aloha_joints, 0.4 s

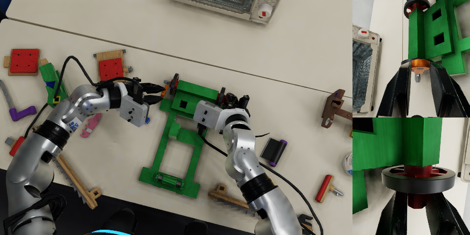R joints -61 -40 54 13 -9 31 24, 424 -106 24, 73 21 -65, 67 -6 74, 16. L joints -61 49 -49 34 -7 -31 -35, 384 55 70, 42 -79 -45, -67 6 -74, 19. Camera 143 -40 808, 25 6 -97, 23 -97 0
[-1.071, 0.856, -0.854, 0.588, -0.123, -0.537, -0.607, 0.24, -1.059, -0.693, 0.943, 0.231, -0.158, 0.541, 0.421, 0.19]

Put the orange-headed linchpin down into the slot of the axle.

[-1.088, 0.819, -0.857, 0.678, -0.118, -0.587, -0.613, 0.00, -1.059, -0.693, 0.943, 0.231, -0.158, 0.541, 0.421, 0.00]
